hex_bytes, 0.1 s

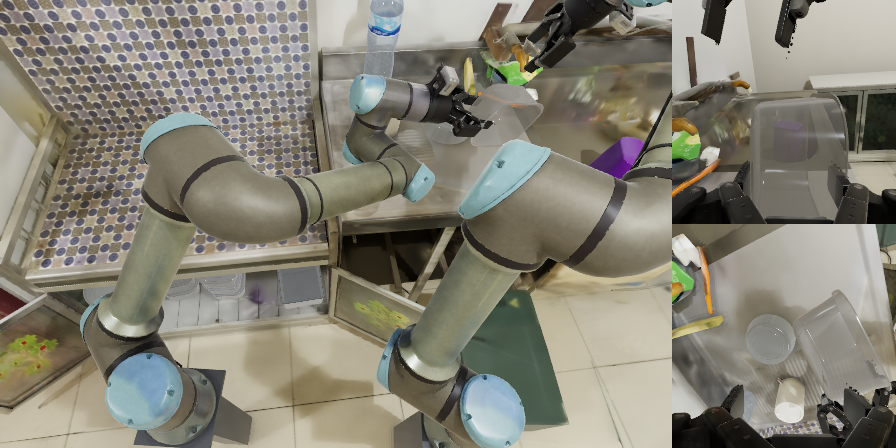R 421 493 745, -33 92 23, -28 14 -95, 87. L 350 605 691, 93 31 19, 17 9 -98, 68. Camera 984, 2 84 54, 100 -2 0

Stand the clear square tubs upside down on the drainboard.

8008008008398208D200A80C8027FD7F8809A60AF8
